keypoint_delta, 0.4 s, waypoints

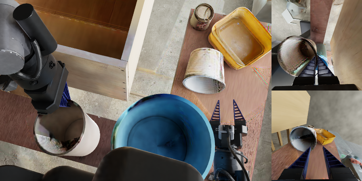R 293 988 185, 4 9 100, 96 -28 -1, 45. L -167 745 138, 14 96 -24, 14 22 97, 8. Camera 1083, 0 97 22, 100 0 0

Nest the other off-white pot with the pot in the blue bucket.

R500506503503500499494501500 L500499500498499492500503507
